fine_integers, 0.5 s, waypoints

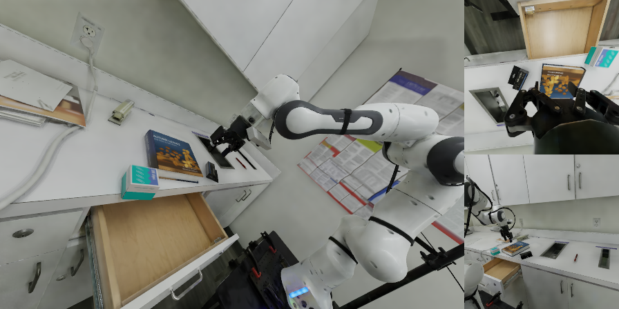R 537 254 162, 14 2 -99, 13 99 4, 78. Camera 241 692 357, 46 -84 -29, -60 -53 60
53735,25369,16176,2073,29990,488,7751

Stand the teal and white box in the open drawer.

52905,44675,13374,3717,31195,-34,8763
